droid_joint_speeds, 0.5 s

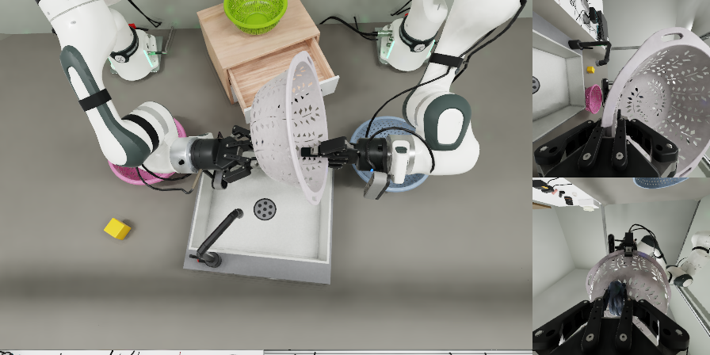R joints 24 26 4 -111 130 98 32, 560 1 400, 15 92 35, -99 16 0, 33. L joints -19 19 2 -113 -95 102 42, 544 95 356, -8 -99 -8, 0 -8 100, 16. Camera 843 23 1026, -34 -3 -94, 1 100 -4

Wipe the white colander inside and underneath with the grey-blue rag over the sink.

[-0.04, -0.43, 0.02, -0.31, 0.00, 0.05, 0.11, 1.00, 0.00, 0.00, 0.00, 0.00, 0.00, 0.00, 0.00, 1.00]
